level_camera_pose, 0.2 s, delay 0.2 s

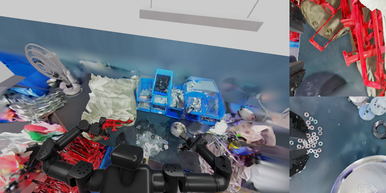R 440 1208 360, -14 98 15, 71 0 70, 20. L -369 1095 432, 3 98 17, 98 0 -19, 58. Camera 1234, 2 75 66, 100 -3 0
R610802340486598515571500570020 L408774358503598517598500481058

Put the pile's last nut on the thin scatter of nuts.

R600789341485598514570500571020 L408774358503598517598501481058
